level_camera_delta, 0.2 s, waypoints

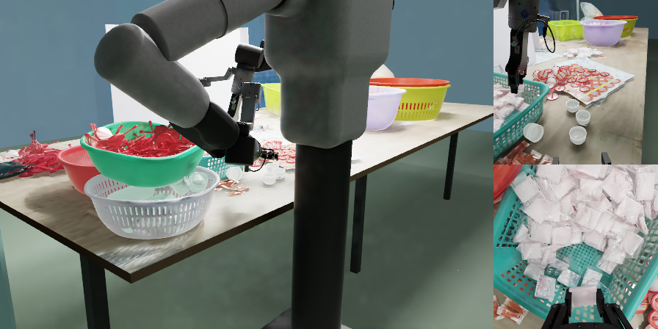R -63 264 1343, -25 97 3, 26 4 96, 30. L 34 270 1104, 22 34 91, 97 0 -23, 57. Camera 384, 0 26 97, 100 0 0

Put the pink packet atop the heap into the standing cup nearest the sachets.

R547497460501477487497 L500500500500500500501
